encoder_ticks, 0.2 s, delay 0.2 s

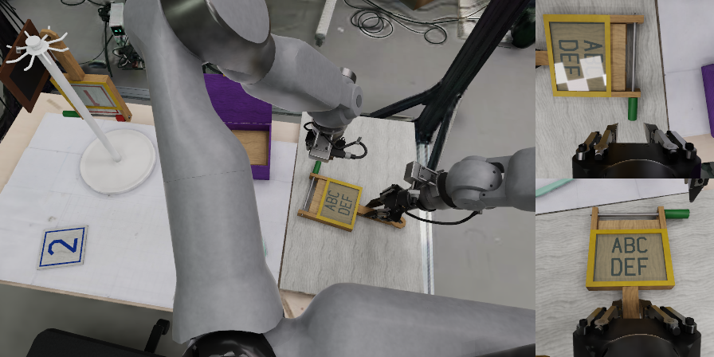R joints 42 57 -115 107 77 -12 -7, 394 -29 16, 8 48 -87, 98 -18 0, 22. L joints 122 74 -61 -97 13 -19 28, 506 104 77, 20 -3 -98, 15 99 0, 36. Camera 6 173 872, 46 7 -88, 15 -99 0
2523,2691,741,3261,2923,1917,1970,22,3442,2892,1349,940,2195,1831,2363,36

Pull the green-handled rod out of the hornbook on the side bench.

2522,2694,743,3259,2923,1916,1973,0,3458,2880,1329,942,2216,1831,2377,36
